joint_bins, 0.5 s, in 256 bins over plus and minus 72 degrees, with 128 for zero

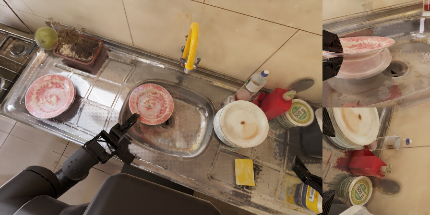R joints 6 -11 -46 -130 26 50 88, 380 -447 197, 76 30 -58, 39 -92 2, 95. L joints 41 33 -11 -123 -81 8 -11, 333 194 9, 83 -26 -50, -43 28 -86, 7. Camera 168 12 822, 29 11 -95, 34 -94 0

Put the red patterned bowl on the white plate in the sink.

128 128 128 128 128 128 128 255 126 127 127 126 127 129 115 38
